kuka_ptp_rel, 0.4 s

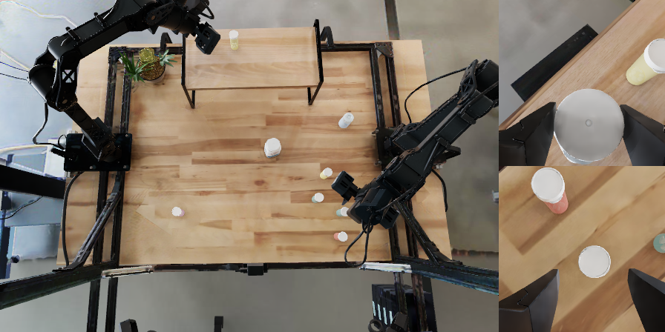R joints 47 73 42 -39 0 -1, -199 -281 91, -26 22 -94, 66 75 -1, 47. L joints 46 97 88 -45 0 1, 300 132 223, 38 -43 -82, -74 -67 1, 42. Camera -261 15 983, 21 0 -98, -2 -100 0

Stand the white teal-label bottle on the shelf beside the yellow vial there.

R: PTP_REL {A1 -0.21, A2 7.50, A3 -6.26, A4 14.12, A5 0.21, A6 -0.18}
R: GRIP(47.2)
L: PTP_REL {A1 0.02, A2 -0.22, A3 -0.75, A4 0.67, A5 0.09, A6 0.57}
L: GRIP(73.4)
